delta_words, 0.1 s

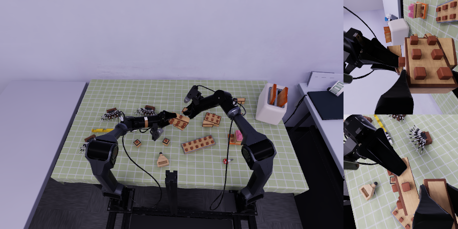R 59 780 566, -62 74 24, 46 10 88, 31. L -17 815 538, 93 25 28, -29 95 9, 63. Camera 1016, -2 82 57, 100 2 0

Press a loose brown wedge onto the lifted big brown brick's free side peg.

R left 8 up 9 near 20 tipaway 3 ccw 5 tipleft 2 close 31 L close 41
